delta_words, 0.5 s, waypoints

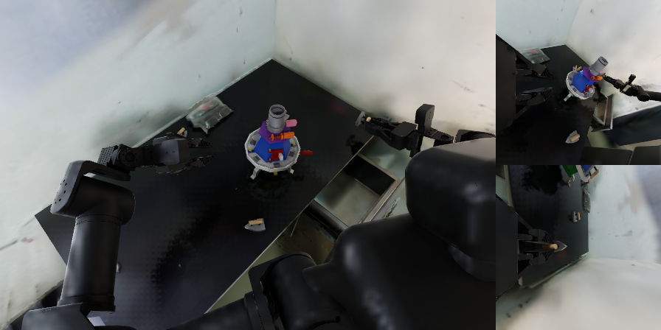R 426 702 644, -60 33 73, 76 -3 64, 11. L -105 585 432, 64 58 50, 10 58 -81, 21. Camera 767, 1 83 56, 100 -1 0

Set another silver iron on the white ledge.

R left 155 up 61 near 108 tipnear 6 ccw 18 tipright 7 close 11 L right 0 tipaway 0 open 2
